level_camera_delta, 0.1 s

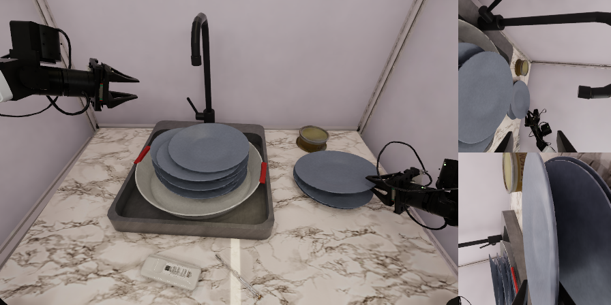R 407 469 438, -45 42 79, 25 91 -34, 23. L -234 243 533, 77 33 55, 28 -95 17, 38. Camera 563, 1 64 77, 100 -2 0

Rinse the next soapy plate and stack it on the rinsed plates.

R503523482467504486501 L500500500500500500500
